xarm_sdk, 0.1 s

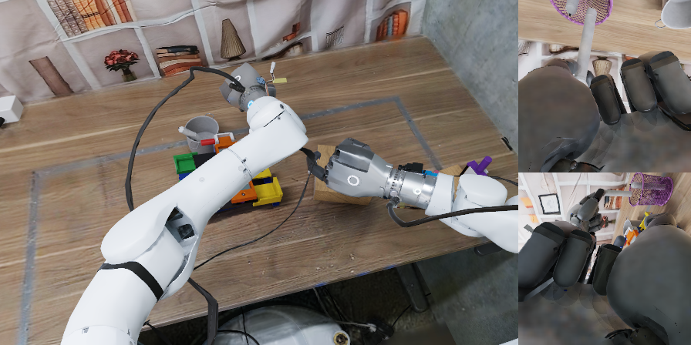R 471 -178 210, 87 -7 -49, -29 -88 -39, 34, tips -36 -147 228, -31 -187 228, -10 -145 131, 11 -149 125, 27 -153 115. L 727 -109 199, 47 -45 -76, 75 65 9, 13, tips -24 153 231, -25 175 231, -4 146 139, 19 148 135, 33 153 123. Camera 48 86 875, 53 -15 -83, -27 -96 0
right.set_servo_cartesian([471.3, -178.0, 210.4, -141.9, -51.4, -49.7])
right.set_gripper_position(306)
right.move_thumb(-35.9, -147.4, 228.1)
right.move_index(-31.2, -187.5, 228.3)
right.move_middle(-9.7, -144.7, 131.2)
right.move_ring(10.7, -148.9, 125.2)
right.move_little(27.3, -152.6, 114.7)
left.set_servo_cartesian([727.4, -108.7, 198.8, 173.6, 40.2, 126.6])
left.set_gripper_position(121)
left.move_thumb(-24.4, 153.3, 231.3)
left.move_index(-25.2, 174.7, 231.4)
left.move_middle(-3.8, 145.9, 139.3)
left.move_ring(18.6, 147.9, 135.1)
left.move_little(32.7, 152.7, 122.8)

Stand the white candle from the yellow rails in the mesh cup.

right.set_servo_cartesian([471.3, -178.0, 210.5, -141.9, -51.4, -49.7])
right.set_gripper_position(324)
right.move_thumb(-35.9, -147.5, 228.1)
right.move_index(-31.1, -187.3, 228.2)
right.move_little(27.2, -152.8, 114.6)
left.set_servo_cartesian([724.8, -107.4, 165.3, 173.5, 39.9, 126.5])
left.set_gripper_position(0)
left.move_thumb(-24.5, 153.2, 231.3)
left.move_index(-25.2, 174.6, 231.3)
left.move_ring(18.6, 147.8, 135.2)
